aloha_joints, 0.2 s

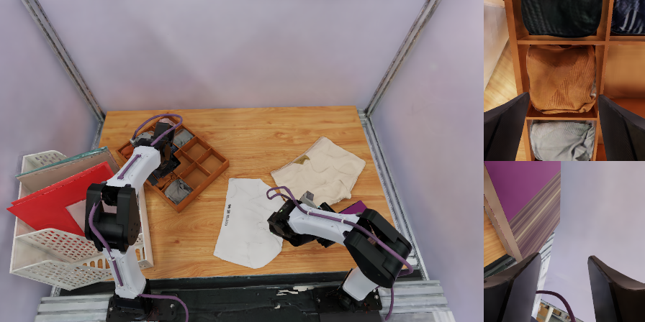R joints 47 96 50 -85 55 42, 176 -306 128, 35 -83 -43, 23 -37 90, 50. L joints -9 113 86 -46 -23 -51, 419 277 72, 32 33 -89, 71 -71 -1, 65. Camera -90 32 979, 52 -4 -85, -4 -100 2
[-0.163, 1.972, 1.496, -0.795, -0.395, -0.885, 0.74, 0.820, 1.674, 0.880, -1.483, 0.963, 0.734, 0.57]

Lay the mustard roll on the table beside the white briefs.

[-0.163, 1.972, 1.496, -0.795, -0.395, -0.885, 0.74, 0.848, 1.639, 0.907, -1.473, 0.889, 0.749, 0.57]
